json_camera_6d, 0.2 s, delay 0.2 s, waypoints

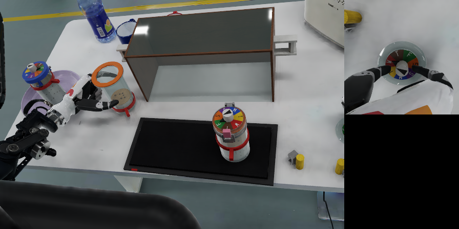R 399 29 745, 25 58 77, -23 -74 63, 35, tips -9 104 204, -9 161 209, -16 119 145, -37 124 145, -55 128 144. L -162 -66 931, 100 -4 2, -4 -79 61, 88, tips -16 92 184, -16 204 187, 1 134 131, 21 141 129, 39 150 128. Camera 715, -25 -58 -77
{"right": {"position": [0.399, 0.029, 0.745], "rotation": [-0.939, 0.340, 0.052, -0.232, -0.739, 0.632], "gripper": 0.035, "thumb": [-0.009, 0.104, 0.204], "index": [-0.009, 0.161, 0.209], "middle": [-0.016, 0.119, 0.145], "ring": [-0.037, 0.124, 0.145], "little": [-0.055, 0.128, 0.144]}, "left": {"position": [-0.162, -0.066, 0.931], "rotation": [0.008, 0.613, 0.790, -0.042, -0.789, 0.612], "gripper": 0.088, "thumb": [-0.016, 0.092, 0.184], "index": [-0.016, 0.204, 0.187], "middle": [0.001, 0.134, 0.131], "ring": [0.021, 0.141, 0.129], "little": [0.039, 0.150, 0.128]}}

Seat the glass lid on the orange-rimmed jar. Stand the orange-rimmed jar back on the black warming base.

{"right": {"position": [0.398, 0.030, 0.747], "rotation": [-0.940, 0.339, 0.047, -0.235, -0.739, 0.631], "gripper": 0.000, "thumb": [-0.009, 0.112, 0.203], "index": [-0.009, 0.154, 0.206], "middle": [-0.016, 0.119, 0.145], "ring": [-0.037, 0.124, 0.145], "little": [-0.055, 0.128, 0.144]}, "left": {"position": [-0.156, -0.067, 0.931], "rotation": [0.010, 0.614, 0.789, -0.043, -0.789, 0.614], "gripper": 0.020, "thumb": [-0.017, 0.102, 0.185], "index": [-0.013, 0.193, 0.188], "middle": [0.001, 0.134, 0.131], "ring": [0.021, 0.141, 0.129], "little": [0.039, 0.150, 0.128]}}
